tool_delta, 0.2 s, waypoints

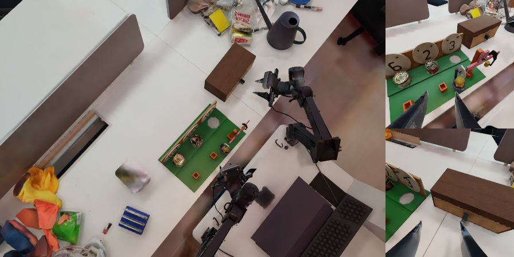R 289 1329 518, -86 47 21, 22 -4 98, 51. L 137 1308 160, -27 46 84, 95 0 31, 37. Camera 1498, 0 97 24, 100 0 0

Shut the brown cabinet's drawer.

R499485495508501501501 L500500500500500500501
